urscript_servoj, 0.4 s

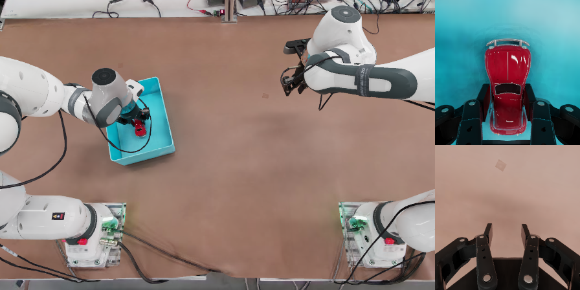R joints 25 2 6 -129 7 134 14, 444 -226 199, -2 10 -99, 25 -96 -10, 46. L joints 0 12 -16 -151 11 162 -40, 406 391 27, 1 1 -100, 23 -97 0, 40. Camera -49 35 1036, 33 2 -94, 0 -100 -2
servoj([0.4416, 0.0396, 0.1119, -2.2526, 0.1197, 2.3336, 0.2438]) # right
rq_move(122) # right
servoj([-0.0034, 0.2036, -0.2754, -2.6354, 0.1884, 2.8348, -0.6958]) # left
rq_move(140) # left

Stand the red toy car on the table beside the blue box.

rq_move(125) # right
servoj([0.0155, -0.0344, -0.3363, -2.6463, -0.0261, 2.6129, -0.5396]) # left
rq_move(254) # left
